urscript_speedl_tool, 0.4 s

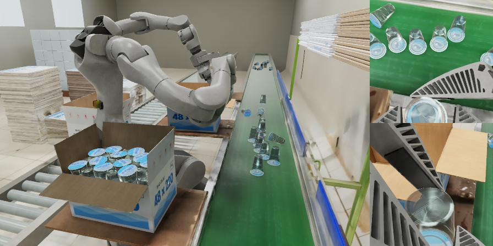R 173 370 1295, 1 63 78, 100 0 -1, 52. L 169 315 1289, 45 89 -4, -10 0 -99, 53. Camera 646, 0 34 94, 100 0 0

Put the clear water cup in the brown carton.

speedl(in_tool([-0.001, -0.002, 0.000, 0.00, 0.00, 0.00]), a=5) # right
rq_move(176) # right
speedl(in_tool([0.000, -0.003, 0.005, -0.02, 0.00, 0.00]), a=5) # left
rq_move(201) # left
